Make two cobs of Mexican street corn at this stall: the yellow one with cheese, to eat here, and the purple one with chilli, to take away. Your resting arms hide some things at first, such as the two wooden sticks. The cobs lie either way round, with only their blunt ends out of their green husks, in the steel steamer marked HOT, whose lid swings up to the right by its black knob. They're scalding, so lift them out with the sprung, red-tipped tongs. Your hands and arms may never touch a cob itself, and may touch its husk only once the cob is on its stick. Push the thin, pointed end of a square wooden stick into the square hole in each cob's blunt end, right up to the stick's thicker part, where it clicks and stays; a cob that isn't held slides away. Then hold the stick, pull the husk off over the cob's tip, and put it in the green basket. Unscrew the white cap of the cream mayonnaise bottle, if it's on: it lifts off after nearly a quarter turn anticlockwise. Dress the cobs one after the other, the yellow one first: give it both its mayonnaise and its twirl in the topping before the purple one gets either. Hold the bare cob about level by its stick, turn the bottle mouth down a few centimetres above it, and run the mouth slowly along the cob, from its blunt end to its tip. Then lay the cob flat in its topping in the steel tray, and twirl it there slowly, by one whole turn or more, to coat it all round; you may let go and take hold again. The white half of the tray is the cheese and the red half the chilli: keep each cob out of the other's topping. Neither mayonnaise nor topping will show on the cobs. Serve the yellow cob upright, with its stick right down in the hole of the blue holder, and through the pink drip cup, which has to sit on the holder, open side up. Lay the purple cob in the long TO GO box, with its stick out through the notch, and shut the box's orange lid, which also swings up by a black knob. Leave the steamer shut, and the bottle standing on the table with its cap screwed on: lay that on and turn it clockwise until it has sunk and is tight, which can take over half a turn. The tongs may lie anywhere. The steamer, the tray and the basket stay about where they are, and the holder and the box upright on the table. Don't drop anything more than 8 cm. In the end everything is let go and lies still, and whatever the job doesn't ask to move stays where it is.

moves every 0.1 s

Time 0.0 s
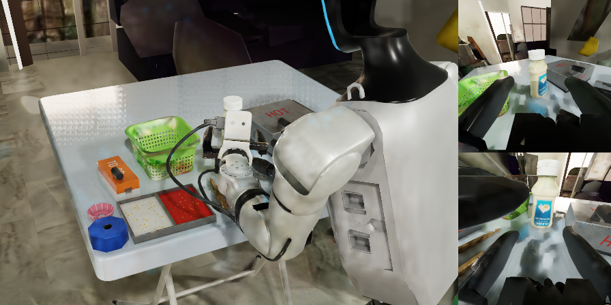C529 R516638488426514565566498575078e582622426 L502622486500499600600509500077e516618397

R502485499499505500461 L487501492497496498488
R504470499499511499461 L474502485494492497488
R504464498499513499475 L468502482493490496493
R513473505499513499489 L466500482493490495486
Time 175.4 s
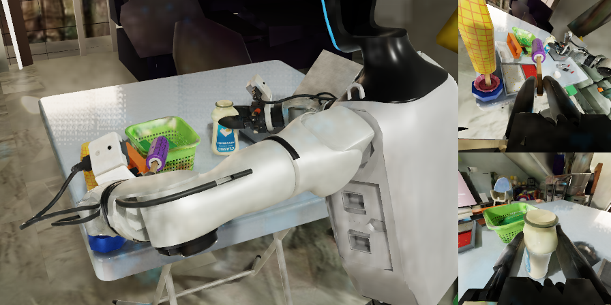C529 R495629510403517517518501598044e564603468 L469614424518535592590455500009e487575352

R499501499500500500460
R499488499
R500476500
R498464490500498501490
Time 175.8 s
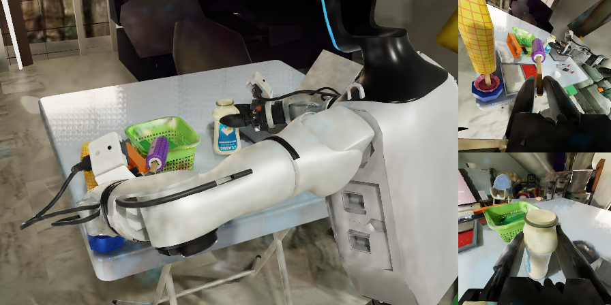C529 R495628510404520517518501598044e567603468 L469614424518535592590455500009e487575352

R494455483501497505490
R493453476501495506490
R492453474500496506490
R493454474501496506490
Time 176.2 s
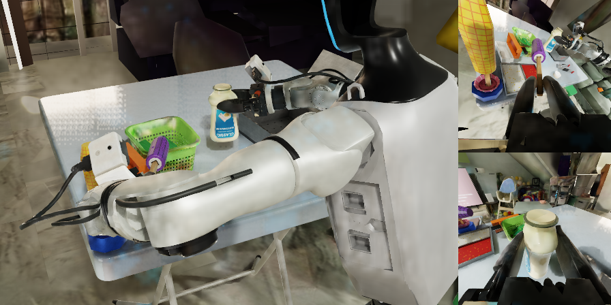C529 R493615502403519512513501599044e575600470 L469614424518535592590455500009e487575352

R493456473501496506490
R492458473501496507490
R492459472501496506490
R492461471500496506490
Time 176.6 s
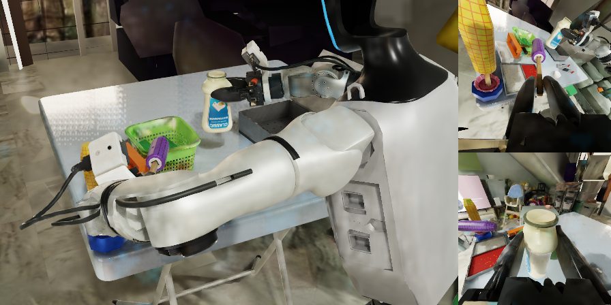C529 R491604491401515507507501600044e578598471 L469614424518535592590455500009e487576352

R491463470501496506490
R489463468501495507490 Le502505498
R489465468502495507490 Le502505497
R487470467501495506490
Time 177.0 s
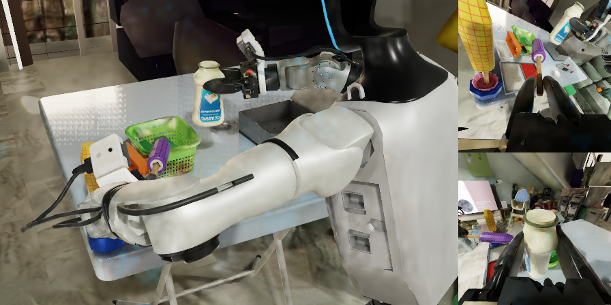C529 R487595480401511501501500600044e576597472 L469614424518535592589455499009e487577351

R485475465500496506490 L498497501
R485478464500496506490
R484482464501495506490 L501502499
R483485464501495506490
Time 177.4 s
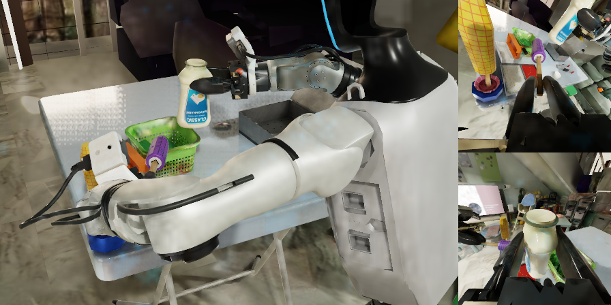C529 R481591466400507494494501600044e570598471 L469614424517535592590456500009e487577351

R482487465501496505490
R489490479523497506490
R496491492544498507490
R500492502559499509490
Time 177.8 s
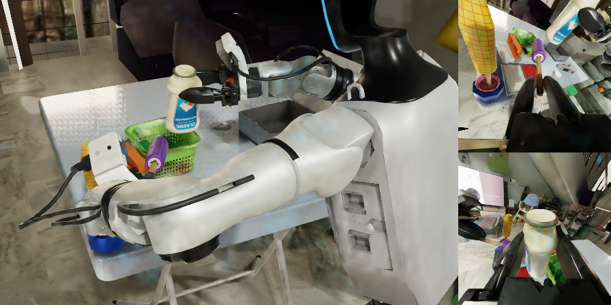C529 R477590460401507492490470595044e566597472 L468614424517535592590456500009e488577351

R499489500561498510490
R499490499562497510490
R500491499563497509490
R500491499560497509490 L510504510502501500491
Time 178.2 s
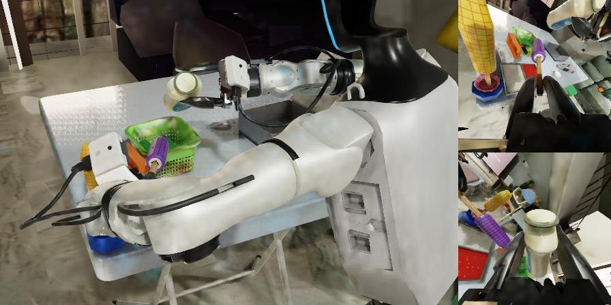C529 R477590460401507492490414550044e567590475 L469614425517535592590455500009e487577351

R500491499556497509490e500487504 L519507521504503500491
R500492499542498507490e500492502 L521507522504503500491
R500491501542499507490 L518507524503503501491
R499489503541499508490 L515507525503502501491
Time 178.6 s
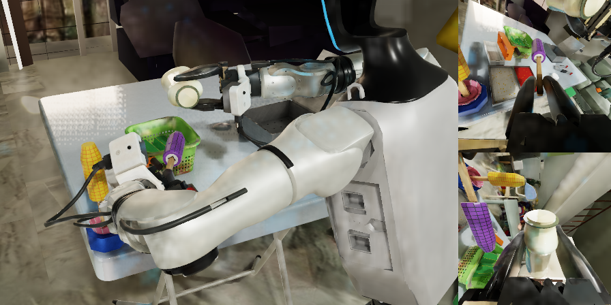C529 R477590459401507491493400505044e566587476 L475616431520531593589455496009e487582353

R499489503540499508490 L516507527503503500491
R499491503526499506490 L510507515
R499491504522500505490 L507505513500502501491
R499490504520501505490 L505504512
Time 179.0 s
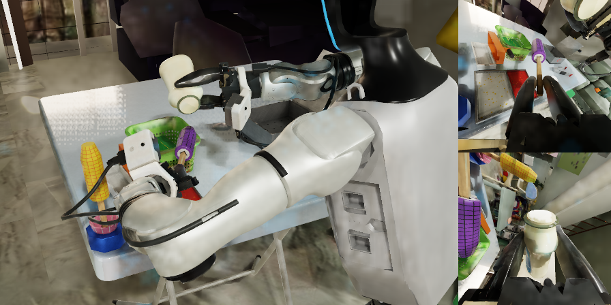C529 R478590458401507490497405469044e566583477 L479618439522528593589455492009e486588357

R499489504521501506490 L506503515501501500491
R499489504518501506490 L504504511
R499488504515500506490 L504503510501501500491
R499487505513501506490 L503503509
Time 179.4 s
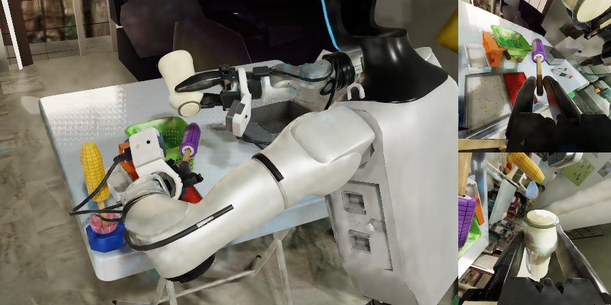C529 R478591458401507490499414449044e566582477 L480619443523527594589455491009e485591360

R498488505512501506490 L504502509
R498488504512501505490 L503502508501501501491
R498487505512501505490 L504501508
R498487505529500507490 L502500505
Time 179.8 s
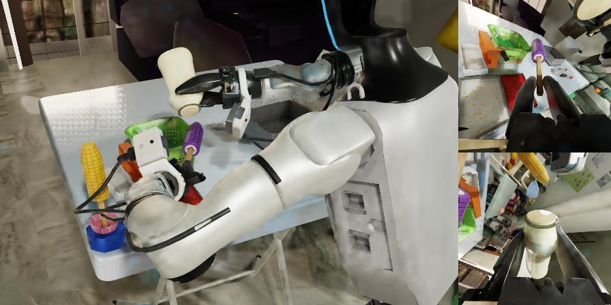C529 R478590458401508490501422437044e566581477 L481620446523526594589455490009e485593362

R499488505547499509490 L502499503
R499488504560498510490 L501499502
R499490504563498510490 L501499502
R499491504542499508490e500497500 L502498502
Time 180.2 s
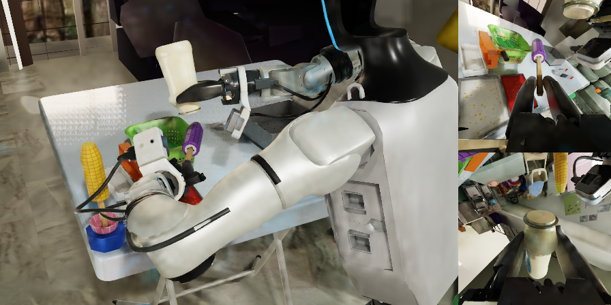C529 R478590458401507490508475404044e565577477 L481620446523526594589456491009e485593362

R499491504521500506490e501502500 L502498501
R498489504506501504490 L502498501
R497485503502501505490 L501498501
R498486503501501505490
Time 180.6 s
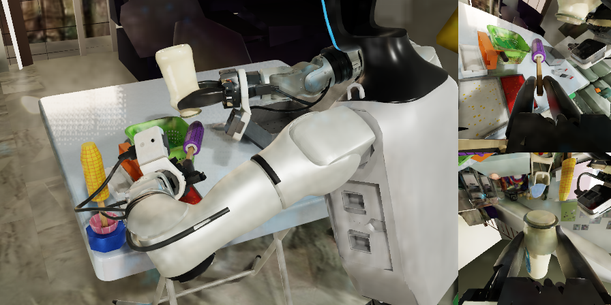C529 R478591458401508490509486401044e565577477 L481620446523526594589456490009e485593362

R498485503501501505490
R498489503501501504490
R499493502
R499495502
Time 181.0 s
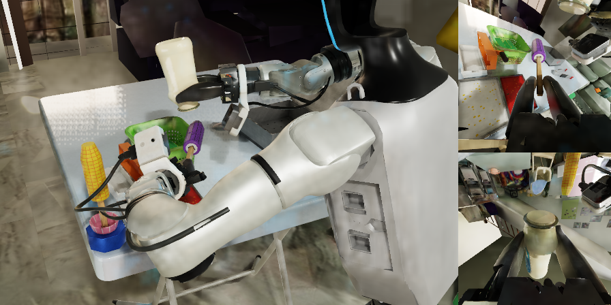C529 R477588459401505491508487401044e565577477 L481620446523526594589456490009e485593362

R500497500
hold
hold
hold
R500510500
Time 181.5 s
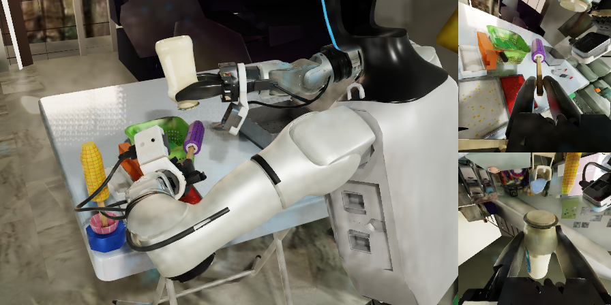C529 R477588459400504491508487401044e565577477 L482620446524526594589456490009e485593362

R501520501
R501529501
R501531501
R501521503
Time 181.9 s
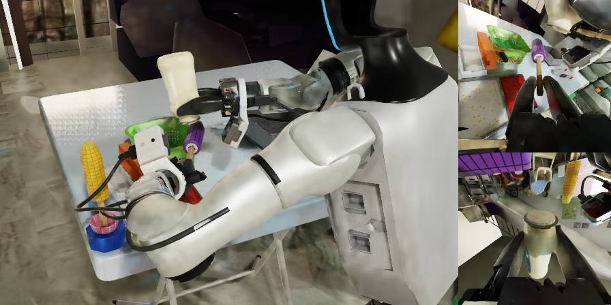C529 R477596460400504492508487401044e565582477 L482620446524526594589456490009e485593362

R501513506
R501506509
R502505509
R502505511
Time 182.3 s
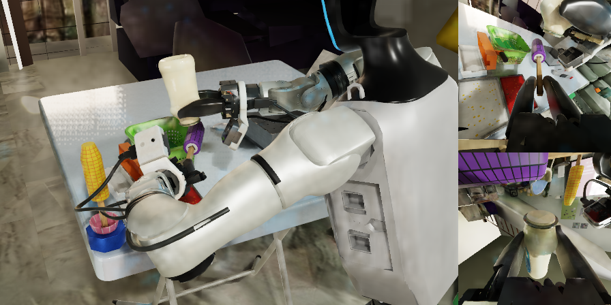C529 R478597462400503491509488401044e565583477 L482620446524526594589456490009e485593362

R502505511
R501504512
R501503512
R501503512
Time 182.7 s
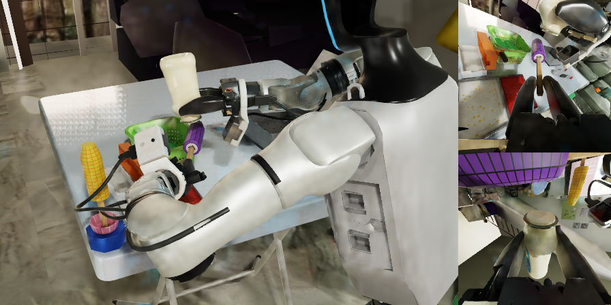C529 R478597466401503491509488401044e566582477 L482620446524526594589456490009e485593362

R502503512
R502503513
R502504513
R501504513
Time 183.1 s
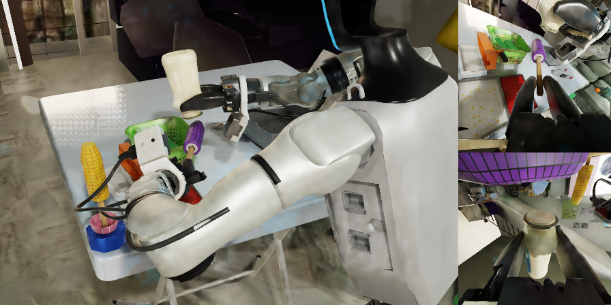C529 R478597469401503490509488401044e567582477 L482620446524526594589456490009e485593362

R502504513
R502504513
R502504513
R502505512
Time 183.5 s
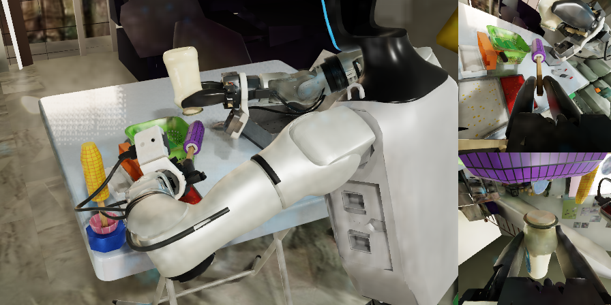C529 R478597473401503490509488401044e567582477 L482620446524526594589456490009e485593362

R502505513
R502504513
R501504513
R502504513
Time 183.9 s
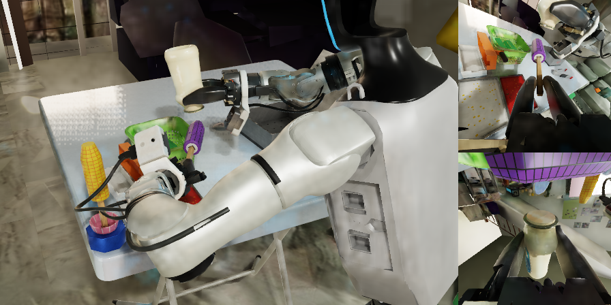C529 R479597477401503490509488401044e567582477 L482620446524526594589456490009e485593362

R502504513
R501503513
R501503513
R501503513
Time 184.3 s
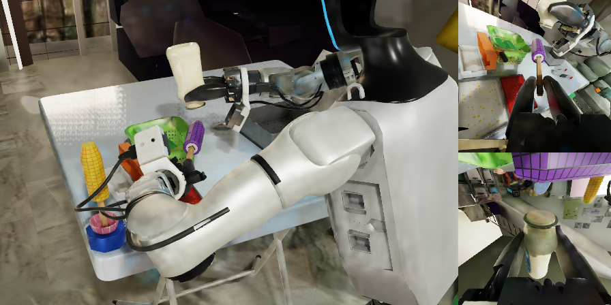C529 R479597481401503491509488401044e567582477 L482620446524526594589456490009e485593362

R501503511
R501502511
R501502512
R502495510
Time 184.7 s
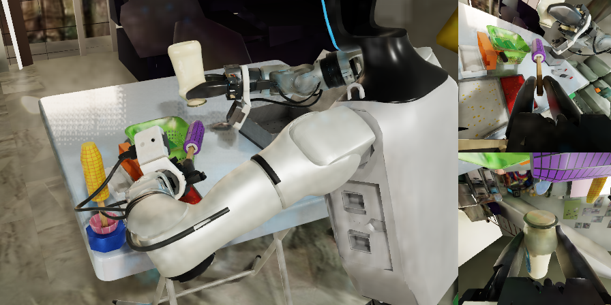C529 R479597484401504490509488401044e567582477 L482620446524526594589456490009e485593362

R502487508
R502488505
R502489503
R502490502
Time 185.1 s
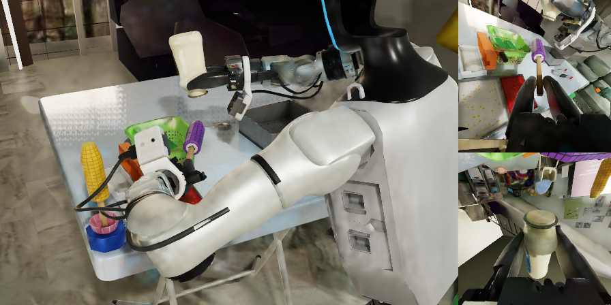C529 R480593486400504491509488401044e567579477 L482620446524526594589456490009e485593362

R503489502
R502490502
R502492501498501500490
R502492502
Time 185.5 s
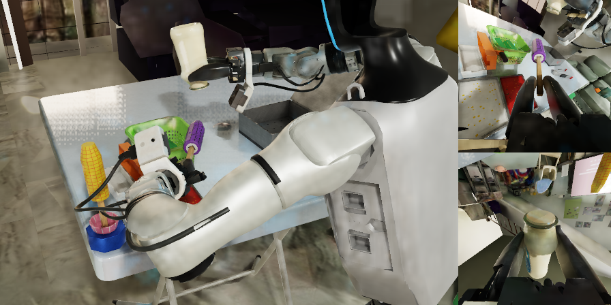C529 R481589486400504491509488401044e569577477 L482620446524526594589456490009e485593362

R502492502
R501493502
R501496502
R501499502
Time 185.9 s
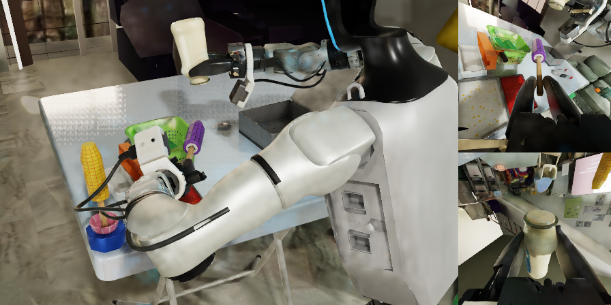C529 R481587486400503491509488401044e569576478 L482620446524526594589456490009e485593362

R501500502
R500500502
R500500503
R500500502
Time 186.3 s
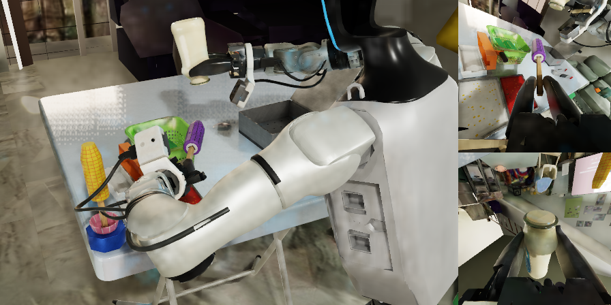C529 R481587486400504491508487401044e570576478 L482620446524526594589456490009e485593362

hold
R500500501478500498490 L501498493500499492491
R500499500457500497490 L502495485500497485491
R500499500441501496490 L503493481500495479491
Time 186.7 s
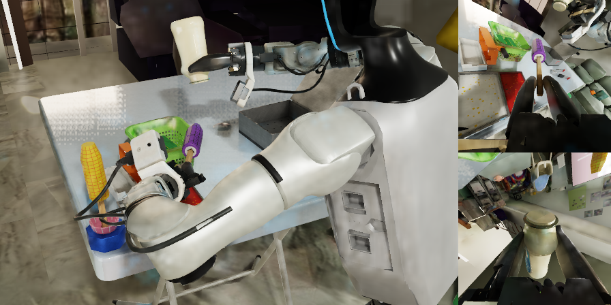C529 R481587487400503491507467406044e570576478 L481620444524526594587451491009e485592360

R501500499438501495490 L504492482501494478491
R501502499437500494490 L505494483501494477491
R501501499436500495490 L504497483501494477491
R501501498436500495490 L503500485501494478491
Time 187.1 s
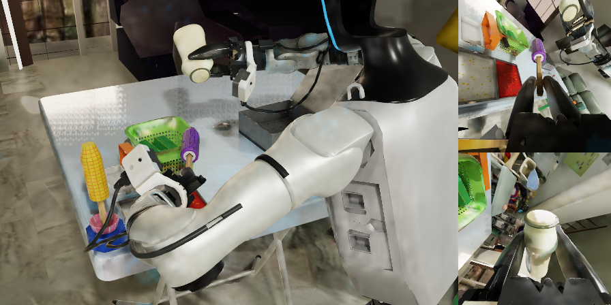C529 R481587488400504492499408461044e570577477 L483619436522519596570429498009e488590354

R500499496436500496490 L503504485501494478491
R499498496436500497490 L503508485500494478491e511509489
R499497496435500497490e500515499 L503511485500494477491e513513490
R500497496435500497490e501515498 L502513487500494478491
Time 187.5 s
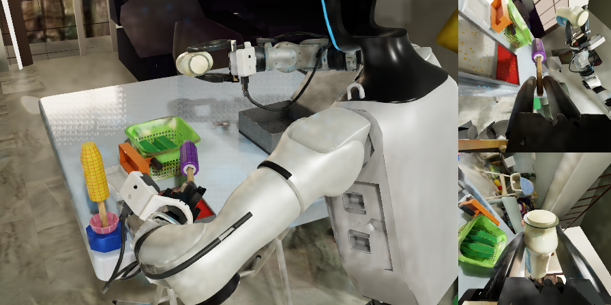C529 R481588488400505493493403525044e570579477 L484622432520515597552415503009e491592351

R500494496436500498490 L501515488501494479491
R499492496437500499490 L502522488500494478491
R499495494437500498490 L503526488500494477491
R499497495436500497490 L502529490499495480491
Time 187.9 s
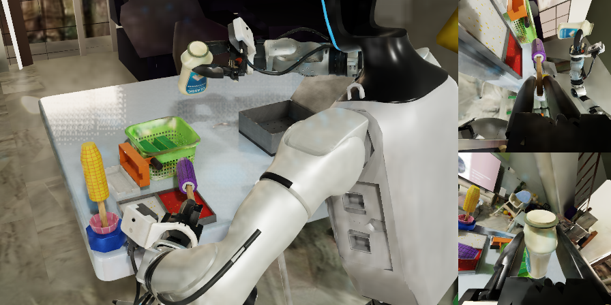C529 R481588488400505493492455589044e571583477 L484629428515509598527404505009e495598351

R500497495436500497490 L502531491499495483491
R506505507458503500490 L503530493499497489491e512522507
R513514517480506501490 L505529495499499494491e513521508
R513514519495506501490 L504522496
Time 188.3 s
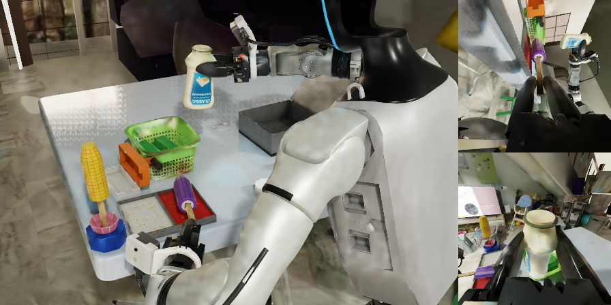C529 R483591490400506496496500600044e572584477 L485637427512506599516401504009e499605353

R514511523500507503490 L502514495
R513509522501506504490 L504506497
R514511523501507503490 L505503498
R509505514502504503490 L505502499e509508500
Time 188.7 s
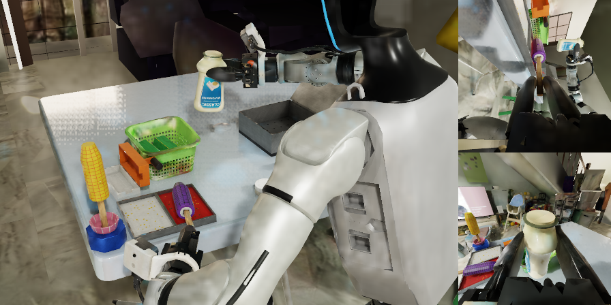C529 R488597500400505505505501600044e574587476 L484640426512508599517402505009e499606354

R507504510502503502490 L505502498e510509500
R506504509502502502490 L504503498
R507506509501503502490e502509497 L502503498
R506505508501502502490e502509497 L503502499
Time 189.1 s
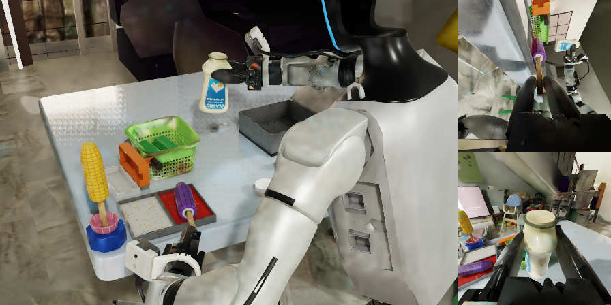C529 R491599503401505509509501600044e575588475 L485640426513508599516401506009e501608354

R505502506502502502490 L502502499
R504501506502501502490 L501501499
R504504504502501501490 Le507506502
R504503505 Le507506502
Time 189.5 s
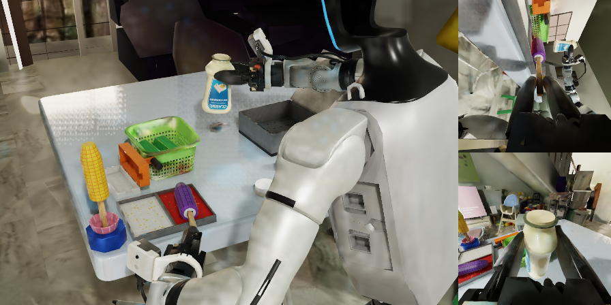C529 R492601506401505512512501599044e575590475 L485640426513507599515401505009e502609354

R504503504502501502490
R502502502
hold
R500499497
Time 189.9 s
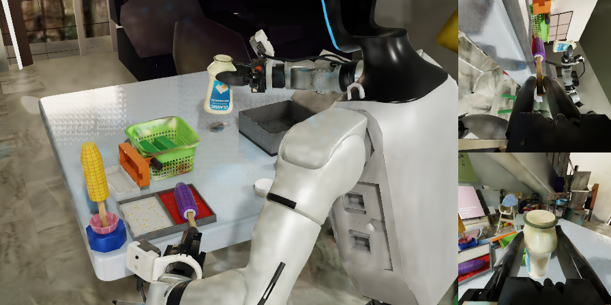C529 R493602507401504513513501599044e575590475 L485640426513508599515401506009e503609354

R500499497
R500498497
R499499497
R499500497
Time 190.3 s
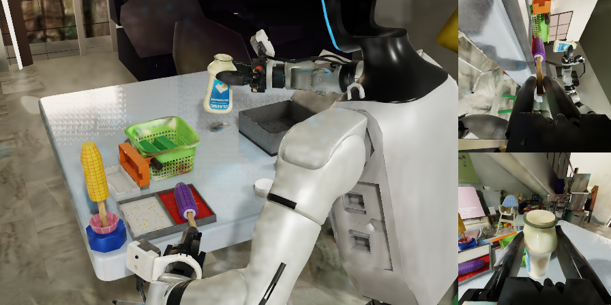C529 R493601507401503513513500599044e575590475 L485640426513508599516401506009e503610354

hold
hold
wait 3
L500500500498500508491
L501500500495501516491
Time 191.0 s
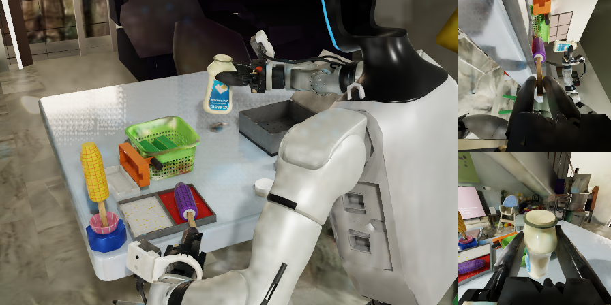C529 R493601507401503513513500599044e575590475 L485640426512508599516402506009e503610354

L501499501494501522492
L499499501493501524492
L499499501494500525492
L498499501493500526492
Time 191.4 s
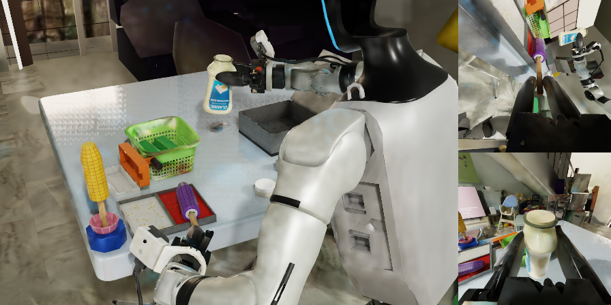C529 R493601507401503513513500599044e575590475 L486640426510519598544411513009e505608350

L498499500493500526492
L497499500493500525492
L498499500494500525491
L498499501493500525491
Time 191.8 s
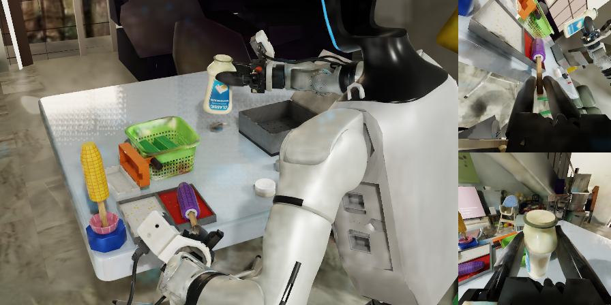C529 R493601507401503513513500599044e575590475 L486640426505527596564425518009e507607348

L498499500493501525491
L500500500493501525491
L500500500493501525491
L501500501493501525491
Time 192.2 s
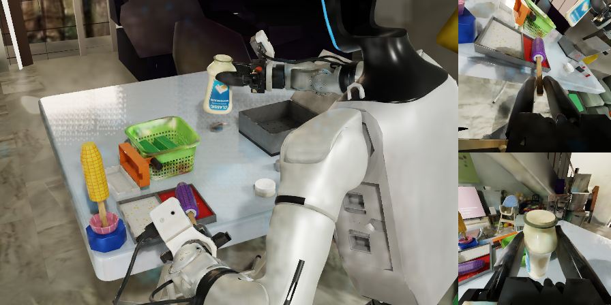C529 R493601507401503513513500599044e575590475 L486640426495535593584451523009e509606346

L501500501493501525491
L501500500494501525491
L501500500494501525491
L501500500493500524492
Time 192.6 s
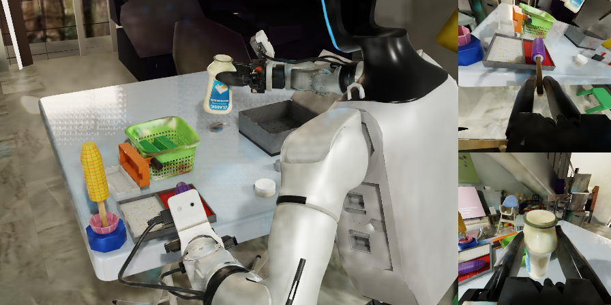C529 R493601507401503513513500599044e575590475 L486640426485539591595479525009e510606345

L502500500493500524492
L503500500493501524492
L503500500493501525491
L503500500493501524492
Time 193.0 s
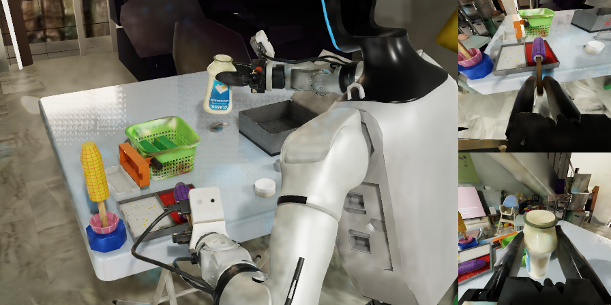C529 R493601507401503513513500599044e575590475 L486640426475540588597504525009e510606345

L503500500493501524492
L503501500494501524492
L504501500494501524492
L504501500493501524491
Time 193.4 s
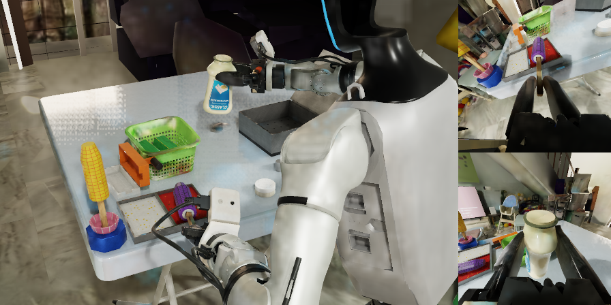C529 R493601507401503513513500599044e575590475 L486640426463537585590536523009e511607345

L504501500493501524491
L504501500493501524492
L504501500493501524492
L503501500493501524491
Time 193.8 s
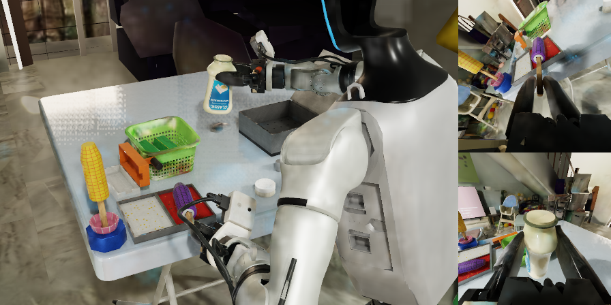C529 R493601507401503513513500599044e575590475 L486640426454533583578559520009e512608346

L503501500493501524492
L504502500493501524491
L504502500493501524491
L504502500493501523491
